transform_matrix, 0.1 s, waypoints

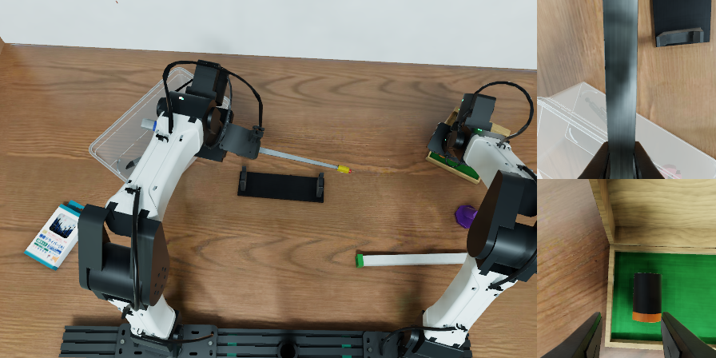R 474 -376 62, 47 -21 -86, -43 -90 -2, 35. L 400 164 172, 34 -8 -94, -92 19 -35, 14. Camera -23 57 933, 41 0 -91, 4 -100 2
right matrix: 0.765 -0.435 0.475 0.474 -0.383 -0.900 -0.207 -0.376 0.517 -0.024 -0.856 0.062; gripper: 0.035
left matrix: -0.210 -0.918 0.336 0.400 -0.978 0.193 -0.082 0.164 0.010 -0.346 -0.938 0.172; gripper: 0.014

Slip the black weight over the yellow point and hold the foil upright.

right matrix: 0.755 -0.462 0.465 0.473 -0.389 -0.887 -0.250 -0.388 0.528 0.008 -0.849 0.061; gripper: 0.036
left matrix: -0.211 -0.918 0.337 0.399 -0.978 0.195 -0.080 0.164 0.007 -0.346 -0.938 0.171; gripper: 0.000
